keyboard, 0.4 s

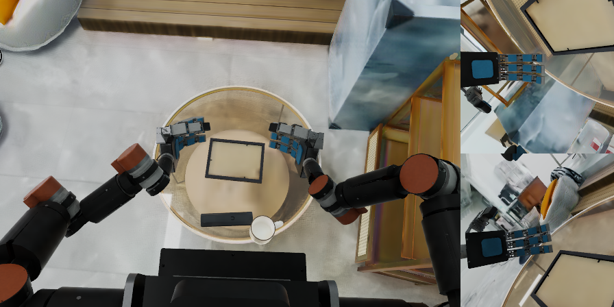R 128 1055 490, -97 -7 24, 3 -99 -16, 142, tips -101 -34 149, -163 -199 128, -134 -218 126, -107 -239 121. L -88 1064 503, 99 2 12, -5 96 29, 145, tips -104 36 147, -158 206 126, -127 221 126, -96 236 126. Camera 1236, -1 93 37, 100 1 0

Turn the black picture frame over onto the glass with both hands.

R> f12 L> d1 f12 s1 x1
